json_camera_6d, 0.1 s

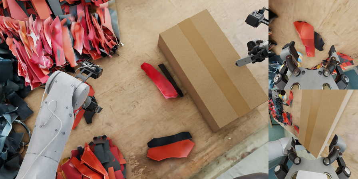R 342 -102 1019, -70 25 67, 55 -42 73, 119. L -167 44 1103, 5 17 98, 88 46 -13, 104. Camera 1119, 0 -26 -97
{"right": {"position": [0.342, -0.102, 1.019], "rotation": [-0.458, -0.875, -0.157, 0.546, -0.416, 0.727], "gripper": 0.119}, "left": {"position": [-0.167, 0.044, 1.103], "rotation": [0.472, -0.872, 0.128, 0.880, 0.458, -0.125], "gripper": 0.104}}

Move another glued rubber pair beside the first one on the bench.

{"right": {"position": [0.342, -0.102, 1.019], "rotation": [-0.458, -0.875, -0.157, 0.546, -0.416, 0.727], "gripper": 0.121}, "left": {"position": [-0.170, 0.055, 1.127], "rotation": [0.483, -0.865, 0.137, 0.875, 0.469, -0.122], "gripper": 0.103}}
